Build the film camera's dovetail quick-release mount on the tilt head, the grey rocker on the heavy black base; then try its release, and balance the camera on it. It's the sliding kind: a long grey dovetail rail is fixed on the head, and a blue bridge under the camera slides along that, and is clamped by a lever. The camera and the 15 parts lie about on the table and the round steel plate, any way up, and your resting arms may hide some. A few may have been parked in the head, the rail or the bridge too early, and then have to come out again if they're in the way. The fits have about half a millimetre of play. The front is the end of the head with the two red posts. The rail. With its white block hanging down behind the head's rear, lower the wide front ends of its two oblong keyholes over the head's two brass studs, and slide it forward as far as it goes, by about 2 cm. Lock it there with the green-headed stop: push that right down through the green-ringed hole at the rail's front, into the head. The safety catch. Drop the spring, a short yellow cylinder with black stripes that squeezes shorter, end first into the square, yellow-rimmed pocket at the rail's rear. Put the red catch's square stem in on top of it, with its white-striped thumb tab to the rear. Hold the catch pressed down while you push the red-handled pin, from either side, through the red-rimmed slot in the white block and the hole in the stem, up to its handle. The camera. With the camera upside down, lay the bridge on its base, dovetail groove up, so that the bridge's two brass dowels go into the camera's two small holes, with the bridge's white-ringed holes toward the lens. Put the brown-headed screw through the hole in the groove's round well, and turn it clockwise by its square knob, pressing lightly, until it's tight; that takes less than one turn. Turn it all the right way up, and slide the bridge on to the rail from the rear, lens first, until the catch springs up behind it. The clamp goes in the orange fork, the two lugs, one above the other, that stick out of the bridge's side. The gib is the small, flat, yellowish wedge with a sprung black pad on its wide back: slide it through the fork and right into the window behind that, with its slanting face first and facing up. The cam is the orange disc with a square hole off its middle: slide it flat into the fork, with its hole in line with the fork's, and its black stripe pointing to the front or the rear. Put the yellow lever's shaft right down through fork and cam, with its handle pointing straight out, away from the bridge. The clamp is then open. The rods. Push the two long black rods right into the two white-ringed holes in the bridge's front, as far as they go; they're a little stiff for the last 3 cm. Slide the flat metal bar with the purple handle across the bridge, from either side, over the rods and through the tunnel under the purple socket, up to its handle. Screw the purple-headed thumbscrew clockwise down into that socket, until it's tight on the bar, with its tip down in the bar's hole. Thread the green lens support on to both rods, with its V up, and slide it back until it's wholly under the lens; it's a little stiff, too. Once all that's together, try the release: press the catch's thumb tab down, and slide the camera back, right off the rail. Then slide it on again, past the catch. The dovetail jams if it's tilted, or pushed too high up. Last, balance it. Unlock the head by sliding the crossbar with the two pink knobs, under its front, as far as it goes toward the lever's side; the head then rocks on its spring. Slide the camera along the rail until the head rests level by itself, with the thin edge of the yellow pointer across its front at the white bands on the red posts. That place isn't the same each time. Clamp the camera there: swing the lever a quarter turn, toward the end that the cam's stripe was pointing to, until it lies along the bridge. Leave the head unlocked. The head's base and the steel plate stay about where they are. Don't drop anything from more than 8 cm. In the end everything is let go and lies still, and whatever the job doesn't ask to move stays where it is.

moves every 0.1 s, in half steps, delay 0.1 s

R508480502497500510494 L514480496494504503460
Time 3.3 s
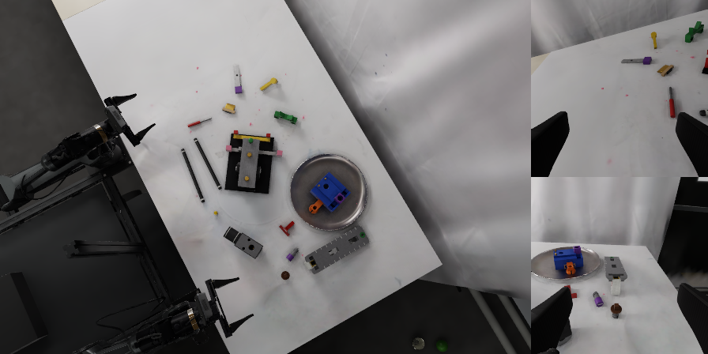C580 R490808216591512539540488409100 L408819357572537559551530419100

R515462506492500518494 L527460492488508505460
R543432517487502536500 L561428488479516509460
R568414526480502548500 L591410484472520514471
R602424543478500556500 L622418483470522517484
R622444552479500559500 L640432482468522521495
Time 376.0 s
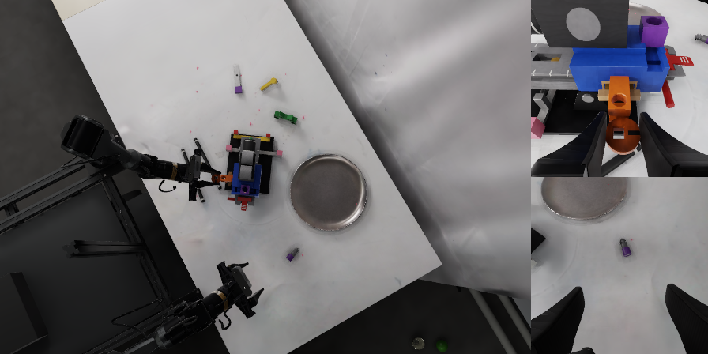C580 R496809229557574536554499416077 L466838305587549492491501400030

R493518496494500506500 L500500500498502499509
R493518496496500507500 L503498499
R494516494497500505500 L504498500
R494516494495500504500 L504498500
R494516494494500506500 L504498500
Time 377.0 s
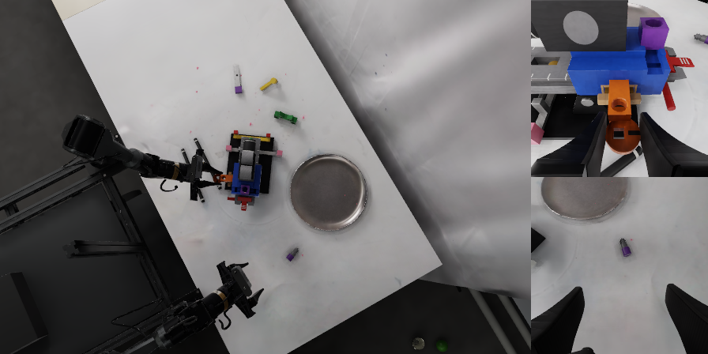C580 R496809229557574536554499416077 L467838305587549491489501401030

R493516496497500505500 L509498500
R494516494497500505500 L510498499
R494516494496500507500 L507498499
R493518496496500507500 L504498500
R493518496494500506500
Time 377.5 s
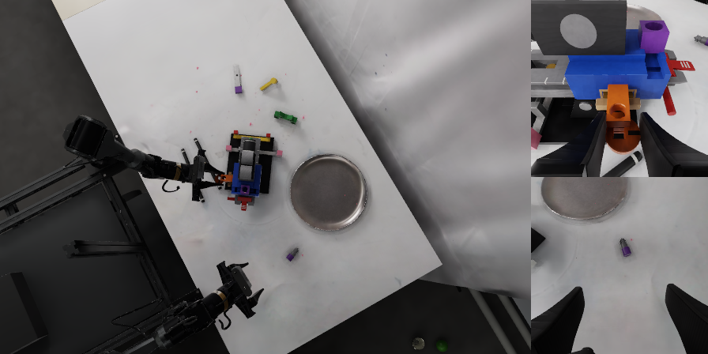C580 R496809229557574536554499416077 L469838304587549491489501401030

R493516496495500504500
R494516494497500505500
R494516494497500505500
R493518496496498507500
R493518496494498506500
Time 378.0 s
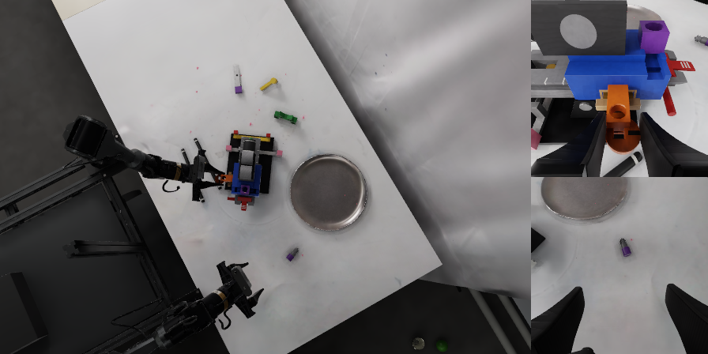C580 R496809229557574536554499416077 L469838304587549491490501401030

R494518494494500506500
R494516494497500505500
R494516494497500505500
R494516494496500507500
R494518494494500506500
R493518496494500506500
R493516496497500505500
R494516494497500505500
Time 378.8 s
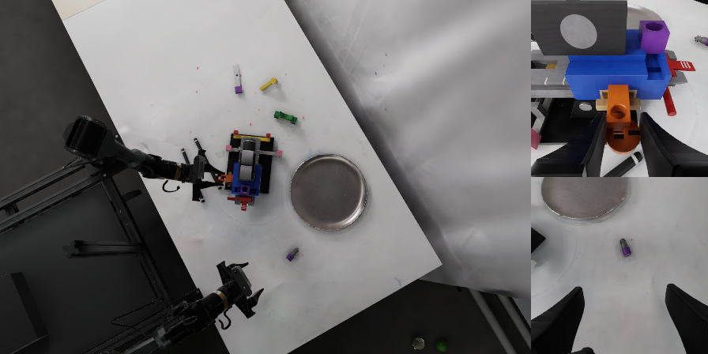C580 R496809229557574536554499416077 L469838304587549491490501401030

R494516494495500504500
R494518494494498506500
R494518494496500507500
R493518496496500507500
R493516496497500505500
R493516496497500505500
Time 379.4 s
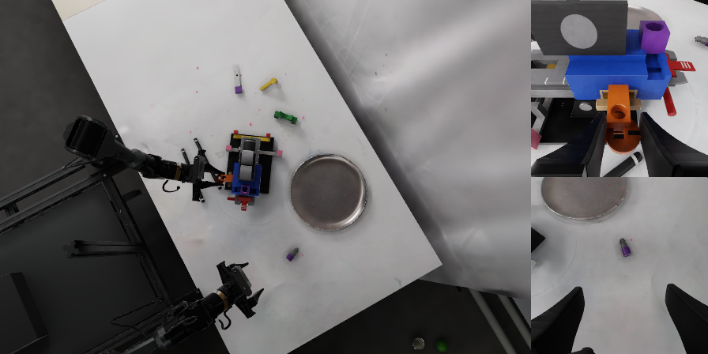C580 R496809229557574536554499416077 L469838304587549492490501401030

R494516494496500507500
R494518494496500507500
R493516496496500507500
R493516496497500505500 L503500499
R493516496497500505500 L504500500
R494516494497500505500 L507500499
R494518494494500506500 L509500500
R493518496494500506500 L510500499
R493518496496500507500 L510500499
R494516494497500505500 L508500498
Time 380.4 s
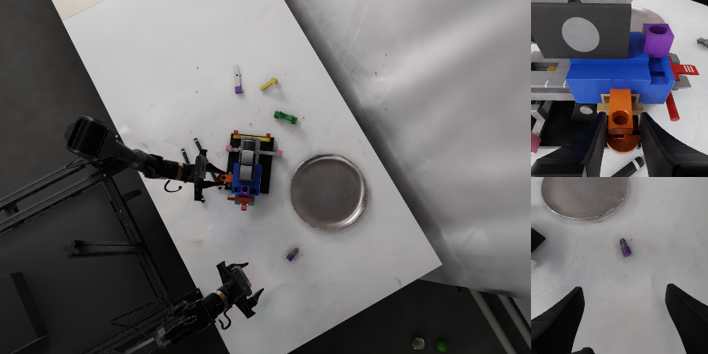C580 R496809229557574536553499416077 L470838305587549492491501400030

R494516494497498505500 L508500498
R494516494494498506500 L508498498
R493518496494498506500 L508498498
R493516496497500505500 L506500497
R494516494497500505500 L504500497
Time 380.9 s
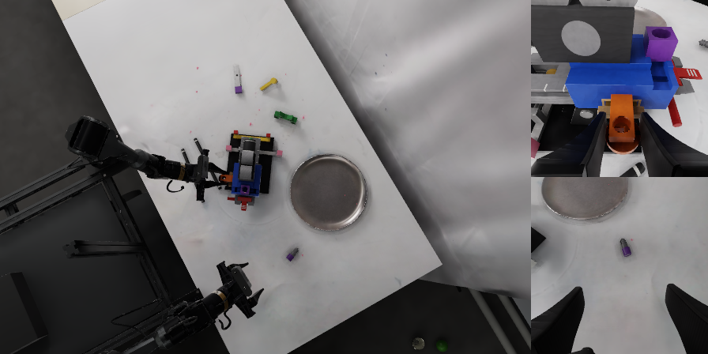C580 R496809229557574536554499416077 L472838305587549493491500400030

R494516494496500507500
R493518496496500507500
R493518496496500507500
R493516496497500505500
R494516494497500505500
R494516494494500506500
R493518496494500506500
